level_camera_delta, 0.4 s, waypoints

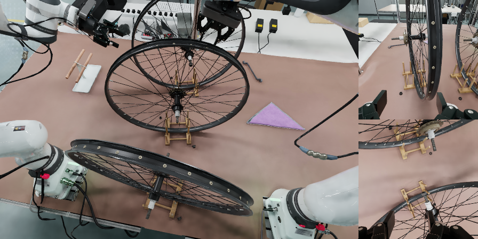R 114 428 600, -24 97 6, -94 -24 24, 54. L -284 514 726, 87 49 -10, -11 0 -99, 79. Camera 839, 0 87 49, 100 0 0

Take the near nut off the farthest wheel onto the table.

R459578510500464505501 L537466451498486494499
